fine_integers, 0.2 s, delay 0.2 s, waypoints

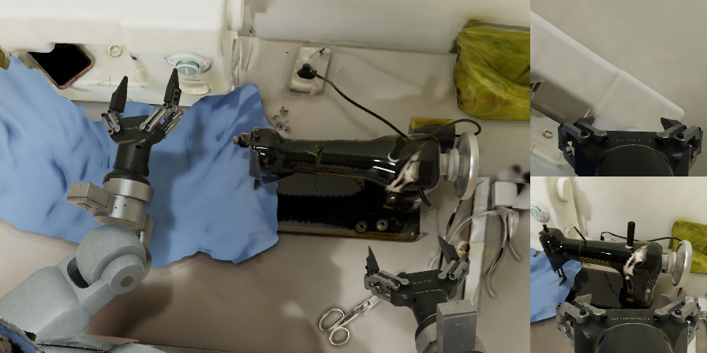R 301 -354 198, 79 18 -59, 24 -97 2, 102. L 526 53 232, 100 -4 5, -6 -85 53, 102. Camera 45 -173 1190, 32 3 -95, 9 -100 0
30140,-35438,19766,-26962,-3336,-13824,10180,52573,5299,23154,18544,4861,19186,10180

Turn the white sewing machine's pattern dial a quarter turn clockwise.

30140,-35438,19766,-26962,-3336,-13824,10180,54133,618,19386,18256,6368,18541,10180
